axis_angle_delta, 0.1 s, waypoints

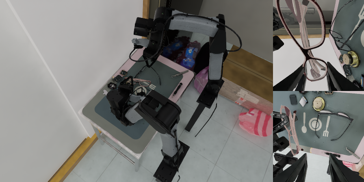R 312 -62 206, 1 20 -98, 11 -97 -19, 43. L 360 41 133, 27 -96 -8, -3 8 -100, 40. Camera 26 499 970, 28 -43 -86, -83 -55 0

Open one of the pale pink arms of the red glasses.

right position: -0.5 2.6 -1.0; rotation: 0.26 0.05 0.96 5.6; gripper: 4.3
left position: -0.1 -0.6 -1.2; rotation: 0.01 -0.88 -0.47 6.3; gripper: 3.3
